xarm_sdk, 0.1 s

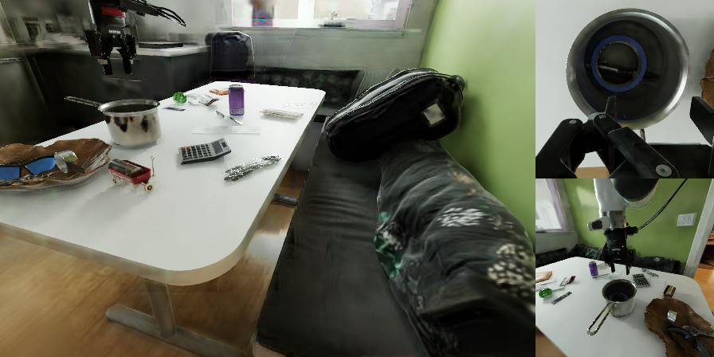R 587 315 208, -6 -3 -100, -90 -42 7, 70. Camera 266 -514 324, 66 56 -50, 65 -76 3
arm.set_servo_cartesian([586.5, 315.1, 207.5, 176.1, -0.1, -64.9])
arm.set_gripper_position(683)

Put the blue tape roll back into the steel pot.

finish()
